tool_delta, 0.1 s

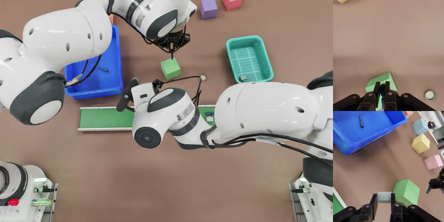R -69 918 416, -3 71 70, 50 -60 63, 23. L 6 920 586, -1 100 5, 100 1 3, 9. Camera 1038, -2 94 34, 100 2 0

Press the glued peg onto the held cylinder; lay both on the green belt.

R520463485501498440478 L499498496500500500491
